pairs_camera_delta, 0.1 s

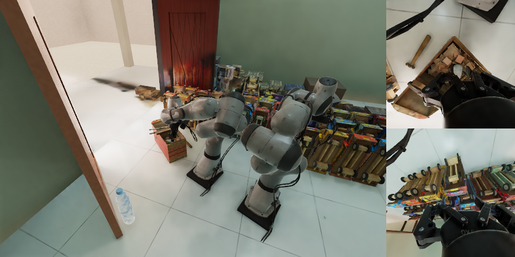R 719 -43 1071, 33 51 80, -75 -37 54, 88. L -146 76 1334, -8 82 57, -29 53 -80, 43. Camera 980, 0 -83 -56

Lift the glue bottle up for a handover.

L: position x=-3 y=+13 z=+10 rotation rx=+0.3 ry=+0.0 rz=-0.2 grip=+1
